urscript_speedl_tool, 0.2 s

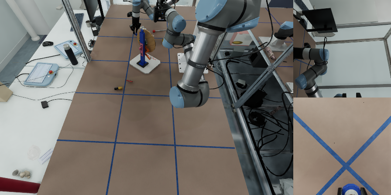R -122 931 1508, -10 99 -3, 76 9 64, 33. L 89 475 1103, -31 5 95, 3 -100 7, 18. Camera 1006, 0 82 57, 100 0 0

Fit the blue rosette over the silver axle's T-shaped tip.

speedl(in_tool([-0.184, -0.079, -0.086, 0.78, 0.12, -0.49]), a=5) # right
rq_move(254) # right
speedl(in_tool([0.000, 0.000, 0.000, 0.00, 0.00, 0.00]), a=5) # left
rq_move(202) # left
